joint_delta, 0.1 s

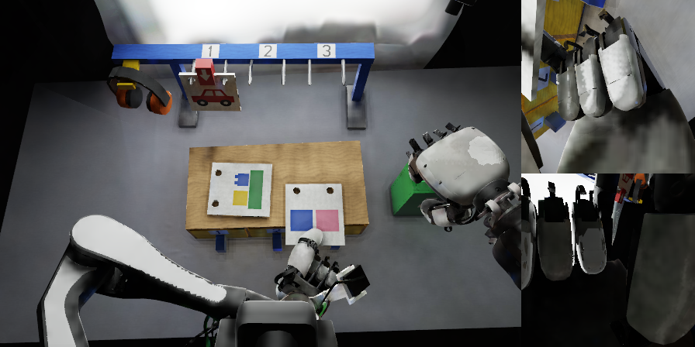R joints 1 -9 26 -9 -14 -65, 342 -213 239, 0 53 -85, -94 -29 -18, 27, tips 40 100 69, 43 47 74, 26 76 4, 40 74 -8, 53 73 -26. L joints 31 -102 39 53 80 158, 310 -51 96, 98 17 -9, -9 -1 -100, 5, tips 37 -88 67, 36 -56 69, 20 -73 12, 33 -72 -2, 47 -71 -16. Camera 145 -4 862, 35 6 -93, -1 -100 -7

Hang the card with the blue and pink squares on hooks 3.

R501500500502499499497t500500500i500500500 L500500500500500500495t500500500i500500500
